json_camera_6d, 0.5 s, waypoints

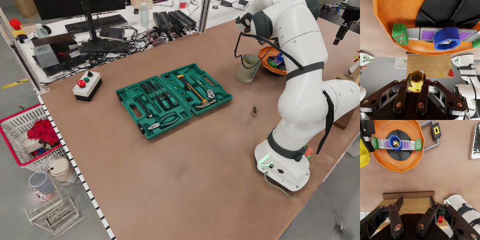R 841 -420 1092, 3 70 71, 69 -53 49, 78. L 610 -377 1117, 65 76 -6, 67 -54 51, 38. Camera 757, 8 -64 -76
{"right": {"position": [0.841, -0.420, 1.092], "rotation": [-0.725, -0.471, 0.503, 0.688, -0.532, 0.494], "gripper": 0.078}, "left": {"position": [0.610, -0.377, 1.117], "rotation": [-0.351, 0.372, 0.859, 0.675, -0.536, 0.507], "gripper": 0.038}}

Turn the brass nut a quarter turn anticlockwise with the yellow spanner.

{"right": {"position": [0.759, -0.408, 1.066], "rotation": [-0.706, -0.637, 0.310, 0.692, -0.528, 0.492], "gripper": 0.084}, "left": {"position": [0.611, -0.377, 1.117], "rotation": [-0.360, 0.369, 0.857, 0.677, -0.529, 0.512], "gripper": 0.000}}
